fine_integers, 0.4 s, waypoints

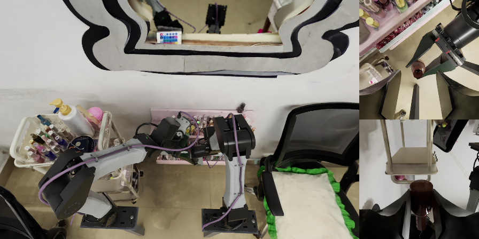R 278 -9 100, -6 93 -35, -100 -6 1, 29. L 280 -14 176, 54 -40 -74, -60 -80 -1, 54. Camera -97 -41 950, 55 1 -83, 3 -100 0
27846,-894,9966,-15208,14389,10597,2851,27951,-1393,17649,25965,-8736,10039,5431

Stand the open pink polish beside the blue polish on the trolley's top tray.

27846,-894,9967,-15216,14398,10586,0,27638,-1115,16417,26004,-8209,10430,5448
